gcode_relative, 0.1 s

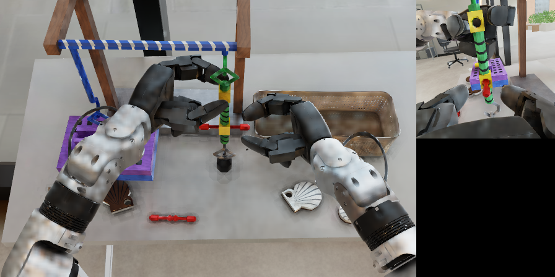R 392 -21 136, -1 100 -3, 99 0 -14, 38, tips -22 75 125, -20 121 117, -53 60 56. L 392 16 216, 3 -100 -2, 100 3 3, 29, tips 3 63 128, 2 100 131, 42 40 58. Camera -3 -1 702, 55 5 -83, 6 -100 -2

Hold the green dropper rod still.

T1 G91 G1 X0.0 Y-5.8 Z4.7 A0.1 B-0.4 C0.3 S44.4
T2 G91 G1 X-2.4 Y9.6 Z-1.5 A0.5 B-1.0 C-0.2 S36.6
